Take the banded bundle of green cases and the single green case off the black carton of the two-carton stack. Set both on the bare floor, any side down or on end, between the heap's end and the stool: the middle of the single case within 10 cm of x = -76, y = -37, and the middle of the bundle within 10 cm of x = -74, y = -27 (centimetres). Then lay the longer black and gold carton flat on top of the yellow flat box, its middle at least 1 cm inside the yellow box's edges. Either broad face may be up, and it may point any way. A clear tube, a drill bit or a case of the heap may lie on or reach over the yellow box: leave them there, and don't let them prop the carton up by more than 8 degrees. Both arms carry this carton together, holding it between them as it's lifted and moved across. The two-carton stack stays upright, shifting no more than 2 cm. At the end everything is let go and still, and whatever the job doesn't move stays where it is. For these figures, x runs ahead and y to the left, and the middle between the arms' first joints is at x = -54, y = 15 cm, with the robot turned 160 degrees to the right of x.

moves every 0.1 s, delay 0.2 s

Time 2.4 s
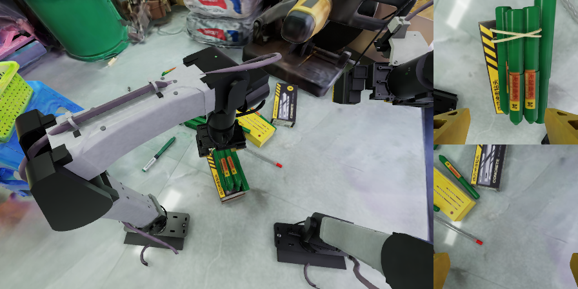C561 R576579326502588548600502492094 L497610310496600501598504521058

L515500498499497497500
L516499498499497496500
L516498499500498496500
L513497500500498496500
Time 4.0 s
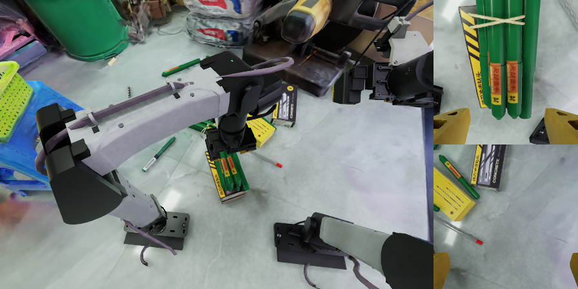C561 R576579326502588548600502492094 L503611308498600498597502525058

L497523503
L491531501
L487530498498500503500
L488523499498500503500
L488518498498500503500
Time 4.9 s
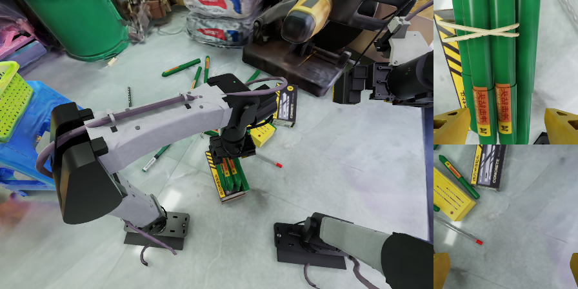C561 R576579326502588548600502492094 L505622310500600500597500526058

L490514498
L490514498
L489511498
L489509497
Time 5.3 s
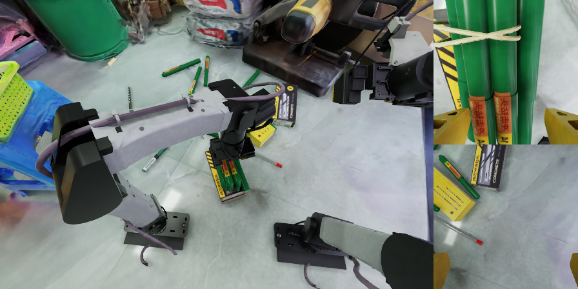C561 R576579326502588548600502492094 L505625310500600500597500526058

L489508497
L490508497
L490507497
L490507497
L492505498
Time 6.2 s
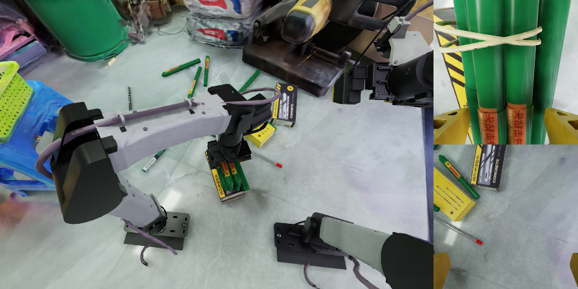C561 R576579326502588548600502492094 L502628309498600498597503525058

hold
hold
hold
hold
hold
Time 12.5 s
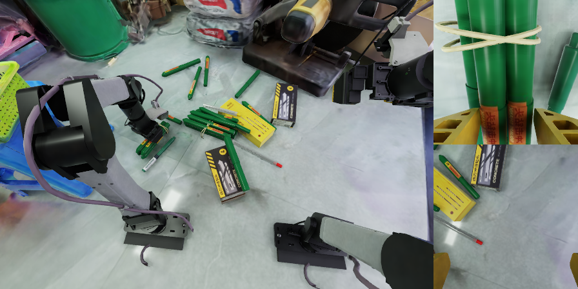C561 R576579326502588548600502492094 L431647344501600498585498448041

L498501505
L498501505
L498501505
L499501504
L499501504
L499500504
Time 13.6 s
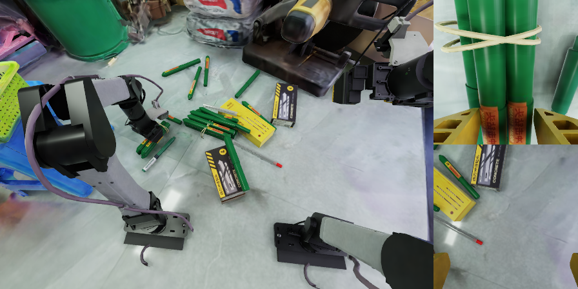C561 R576579326502588548600502492094 L430647345501600498585498447041

hold
L500500500500500500514
L500500500500500500513
L500500500500500500508
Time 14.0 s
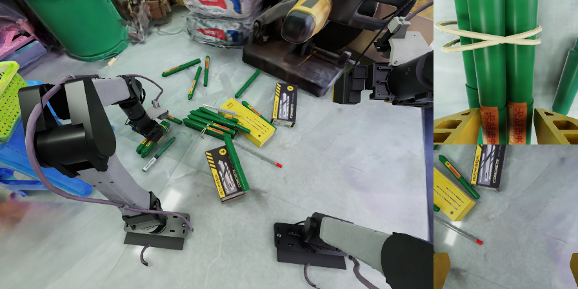C561 R576579326502588548600502492094 L430647345501600498585498447041

hold
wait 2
L500486499
L500472499
L501452500500495500500
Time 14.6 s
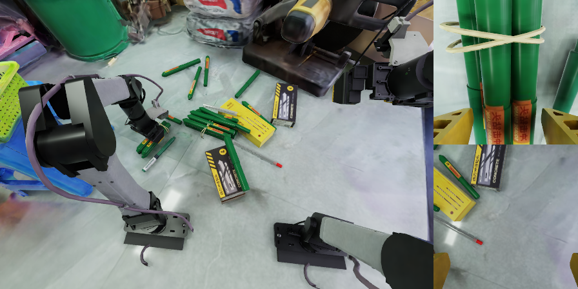C561 R576579326502588548600502492094 L430647346501600498585498447053

L501438502503489500500
L511431500505482501500
L520432496506478502500
L532451490505478502500
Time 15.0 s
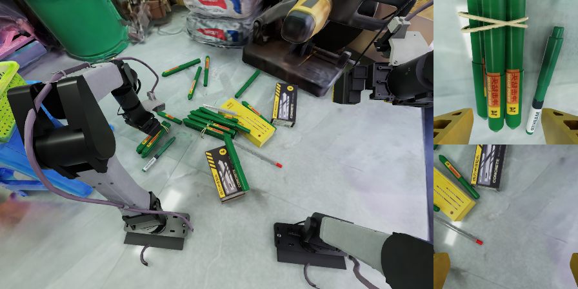C561 R576579326502588548600502492094 L431637345502600493586495450053

L537468487504480501500
L539479483502481500500
L539486480501482500500
L540491478501482500500
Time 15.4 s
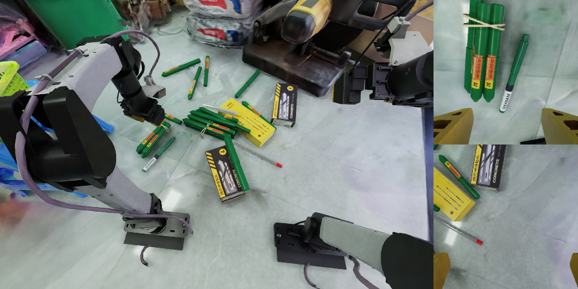C561 R576579326502588548600502492094 L441619343500600497594499466053

L540496475500483500500
L526500478499486500500
L525502477498486500500
L529502475498486500500
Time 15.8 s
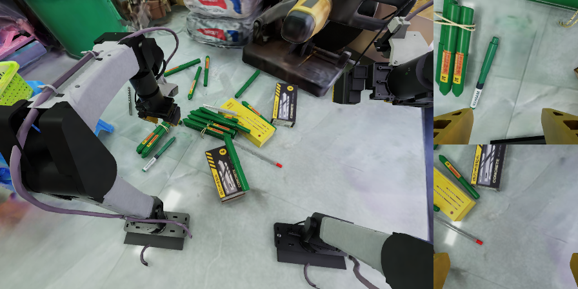C561 R576579326502588548600502492094 L453616340500600500597500476053

L538501472498486499500
L525500478499488500500
L524501478498486500500
L528502476498486500500
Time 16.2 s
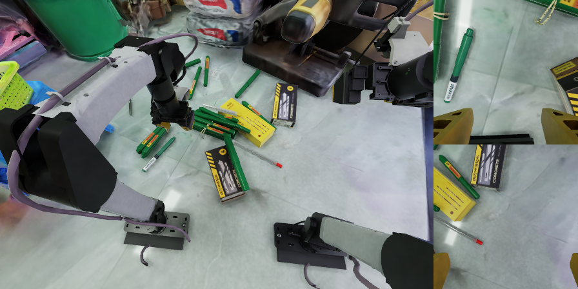C561 R576579326502588548600502492094 L465616334500600500599500485053

L535502472498486500500
L523502477498487500500
L522502478498486500500
L526502477498486500500
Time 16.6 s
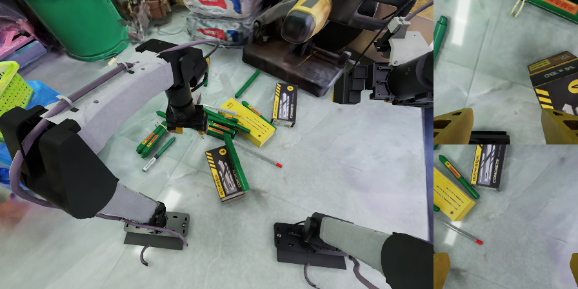C561 R576579326502588548600502492094 L476617330500600499600500493053

L534502474498486500500
L522502480498488500500
L524502483498487500500
L529502483498486500500
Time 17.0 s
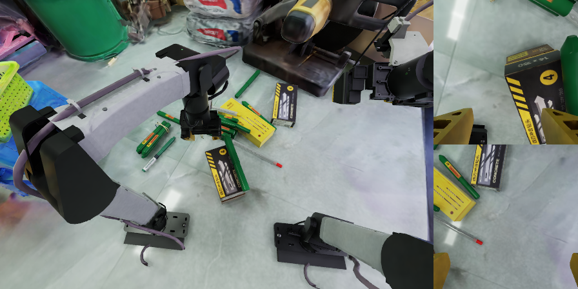C561 R576579326502588548600502492094 L485617324500600500600500502053

L535502481499486500500
L526500486499488500500
L522499489499488500500
L520499491499489500500
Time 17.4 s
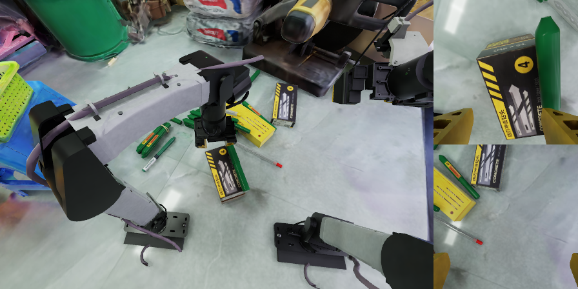C561 R576579326502588548600502492094 L495617319499600499599501510053

L519500489499491500500
L515500490499492500500
L512500491499493500500
L510500493499494500500
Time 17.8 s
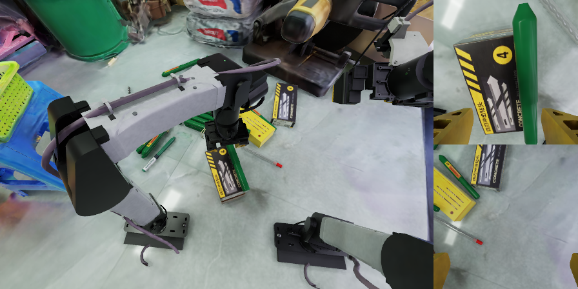C561 R576579326502588548600502492094 L501617317499600499599501517053

L509500493499494500500
L508500493499495500500
L509499493499495500500
L509499493499496500500
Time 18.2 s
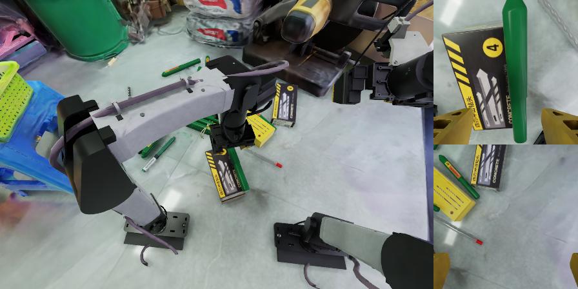C561 R576579326502588548600502492094 L505618315499600499598501521053

L506500494499497500500
L502500495499497501500
L500500496
L500500497
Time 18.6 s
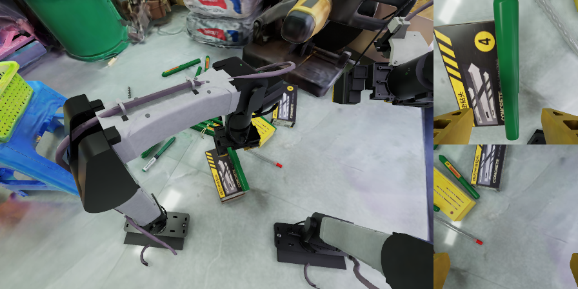C561 R576579326502588548600502492094 L507617314499600499597501524053

L500500497
L499500497
L500500497
L499500498
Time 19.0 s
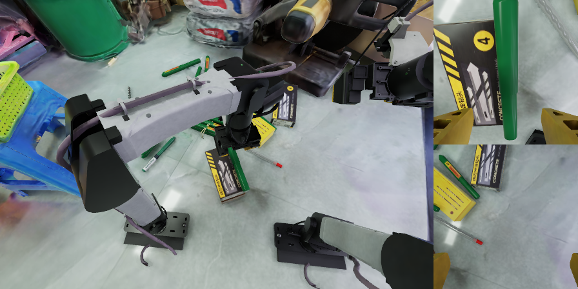C561 R576579326502588548600502492094 L508617314499600499597501525053

hold
hold
hold
L500512498
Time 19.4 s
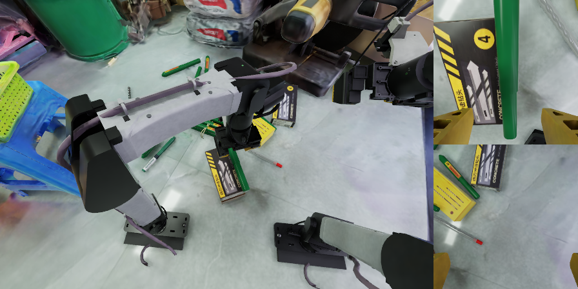C561 R576579326502588548600502492094 L508617313499600499597501526053

L501522496500499500500
L499530494
L496528492
L496520494
L496517495
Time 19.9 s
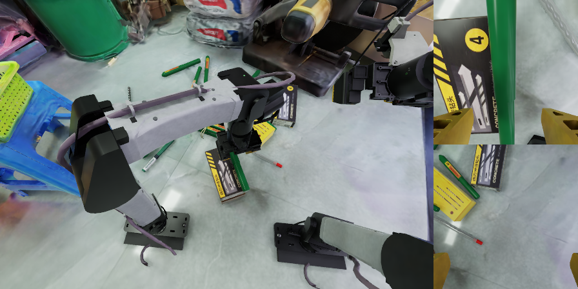C561 R576579326502588548600502492094 L509623313500600500596500526053

L496517497
L495517497
L495516497
L495516497
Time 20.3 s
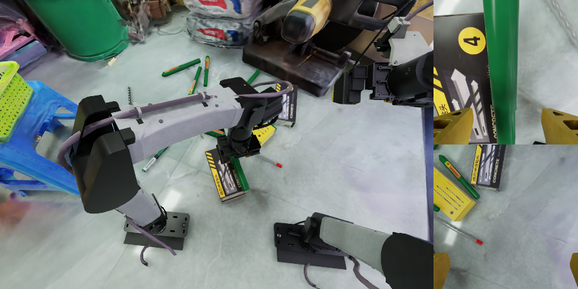C561 R576579326502588548600502492094 L509627312500600500596500527053

L495516497
L495517496
L495514496
L495512496
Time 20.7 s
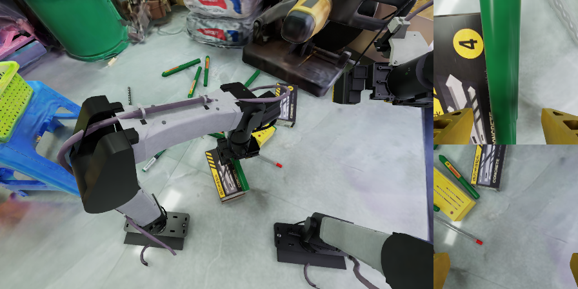C561 R576579326502588548600502492094 L509630313500600500596500527053

L496509497
L496509497
L496509497
L496508497
L496506497
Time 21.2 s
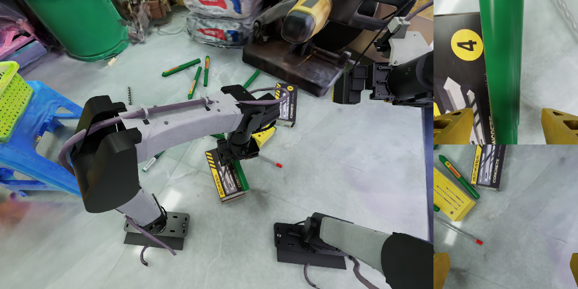C561 R576579326502588548600502492094 L509631312500600500596500527053

L498504498
L499502499
hold
hold
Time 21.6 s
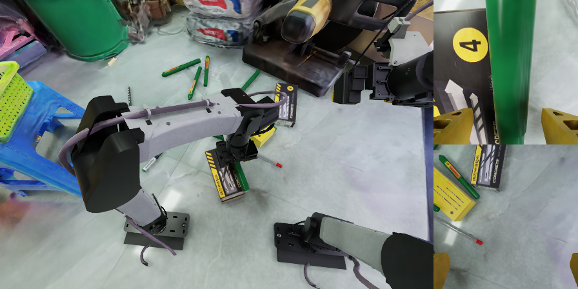C561 R576579326502588548600502492094 L508633312498600499596502527053

hold
L500500500500499499494
L500500500500499499494
L500499500499500500488
L500498500500500500488
L500498501500500499488
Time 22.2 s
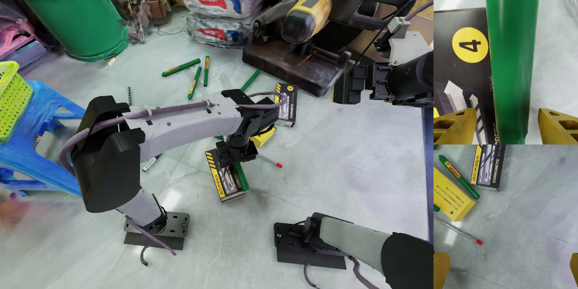C561 R576579326502588548600502492094 L508633312498600499596502527046

L500498501500500499488
L500498500500500500488
L500498501500500500488
L500498501500500500488
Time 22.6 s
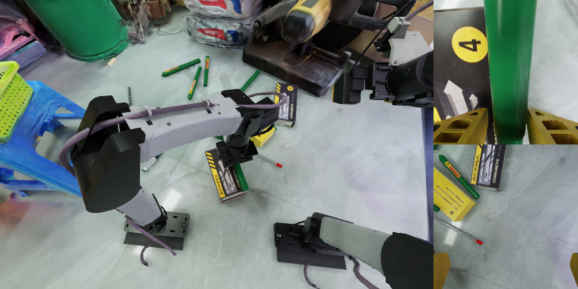C561 R576579326502588548600502492094 L508633311498600499596502527027

L501498501500500499488
L502498501500500499494
L501498501500500499494
L501483501501500499494
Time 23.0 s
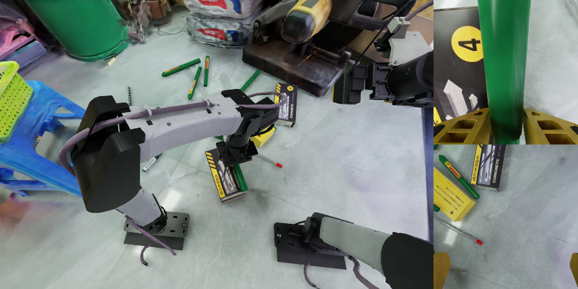C561 R576579326502588548600502492094 L508633311499600498596502527024

L501468501501500500504
L491465509502503498500
L481470517503505496500
L475478517502506497500
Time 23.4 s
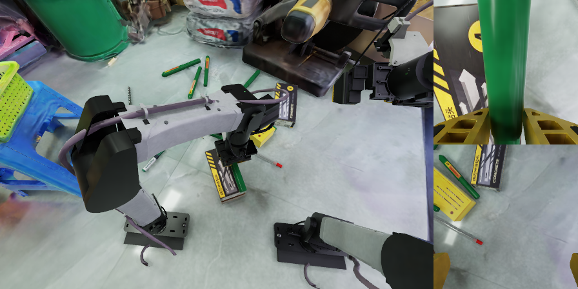C561 R576579326502588548600502492094 L507629311496600497596505527024

L470484518503509497500
L467490518503511497500
L461495518502512498500
L470499510501511500500
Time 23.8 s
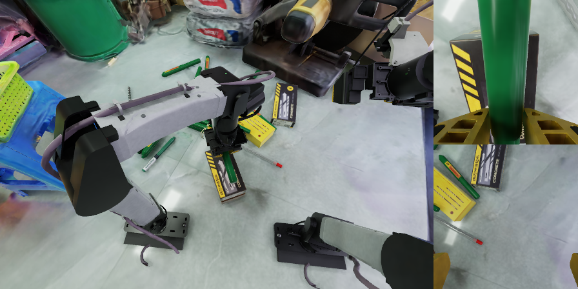C561 R576579326502588548600502492094 L499623316498600497597502524024

L469501509500512500500
L465501511500512500500
L458500514501512500500
L470499509502511500500
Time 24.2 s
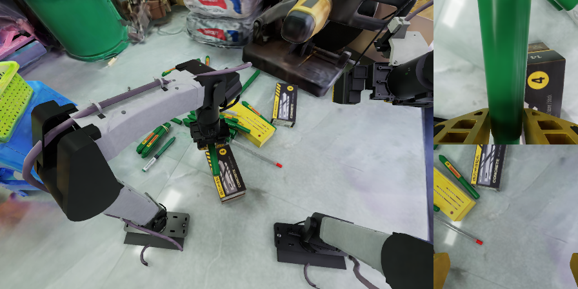C561 R576579326502588548600502492094 L488623321499600497599501517024

L471499509502512500500
L467500512501512500500
L459501516501512500500
L470501510501511500500
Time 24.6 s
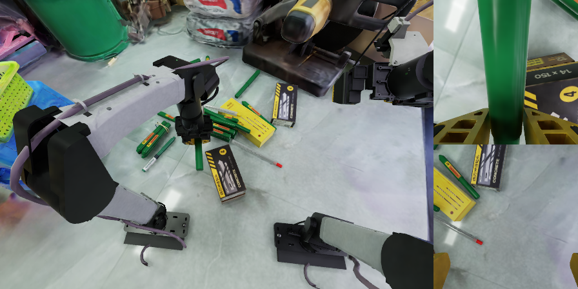C561 R576579326502588548600502492094 L478623326500600497600501510024

L471501509501512500500
L467502511502513500500
L460502515502512500500
L472502510501511500500
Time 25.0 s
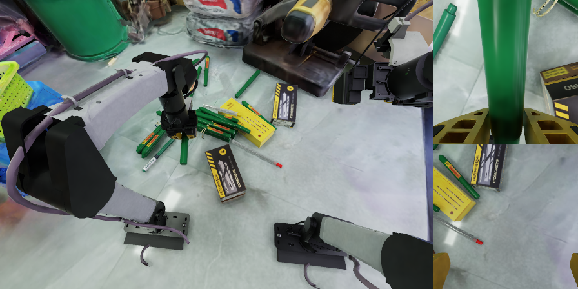C561 R576579326502588548600502492094 L467623331500600497600500503024

L472503511500512501500
L468503515500512501500
L461503519501512500500
L472499517502511500500
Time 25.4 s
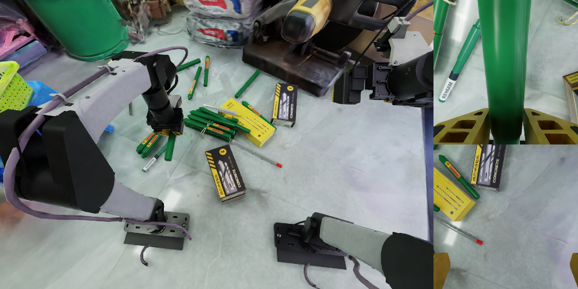C561 R576579326502588548600502492094 L457624334501600496600499495024

L473498519503512500500
L469498521503512501500
L460499524503512501500
L471499519503511501500
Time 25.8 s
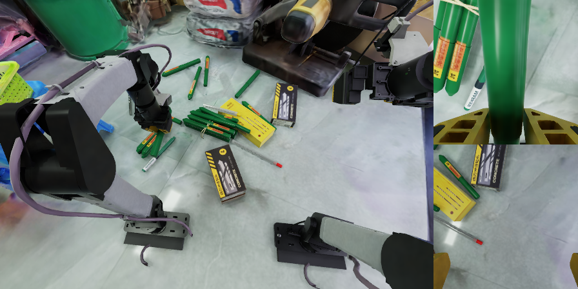C561 R576579326502588548600502492094 L446625338501600496599498488024

L471499519503512501500
L467498520502512501500
L459499523502512501500
L469499516501510501500
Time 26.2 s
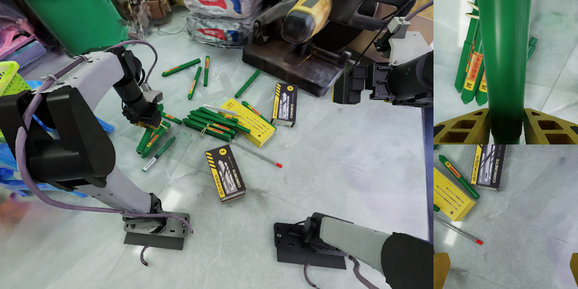C561 R576579326502588548600502492094 L436626343501600496598498480024

L470500514501511501500
L467501517501511501500
L459503520501512501500
L470503514501510501500
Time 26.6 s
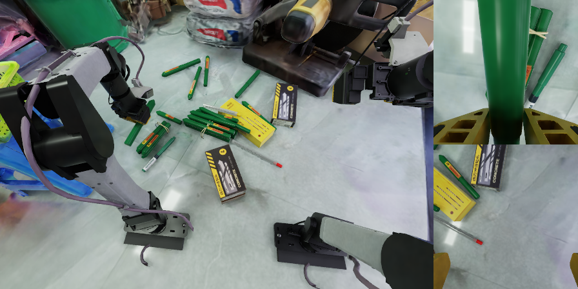C561 R576579326502588548600502492094 L426626349501600498596498472024

L474510512501511501500
L473516513501512501500
L469522515501512501500
L474531512501512501500
